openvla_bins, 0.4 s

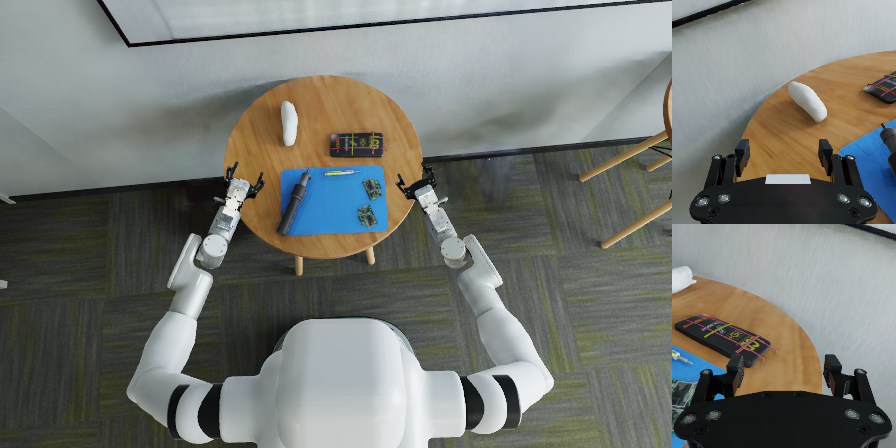R 207 -139 1303, -33 -83 44, 89 -44 -15, 62. L -240 -138 1303, 22 -80 56, 91 38 17, 65. Camera 1319, -2 -30 -95

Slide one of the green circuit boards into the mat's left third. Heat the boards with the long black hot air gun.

103 159 134 107 119 129 224 152 145 134 91 136 127 233
